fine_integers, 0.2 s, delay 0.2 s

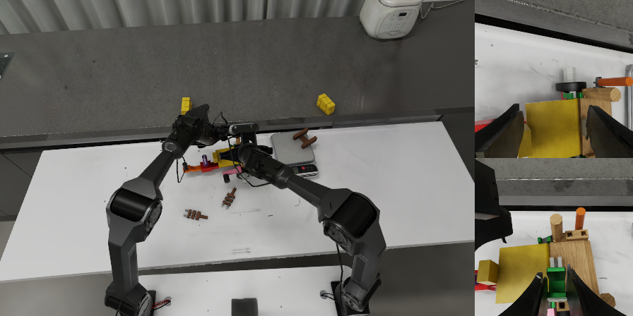R 426 -16 150, 67 15 -73, 14 -99 -7, 14. L 474 66 144, 43 -25 -87, 7 -95 31, 49. Camera -98 10 933, 53 -1 -85, -5 -100 -2
42592,-1599,15024,-28111,-1528,-11033,1411,47444,6552,14392,27718,2019,6153,4934

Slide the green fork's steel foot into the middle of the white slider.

43026,-1685,14298,-28292,-2407,-11465,0,47447,6554,14388,27715,2023,6149,4972
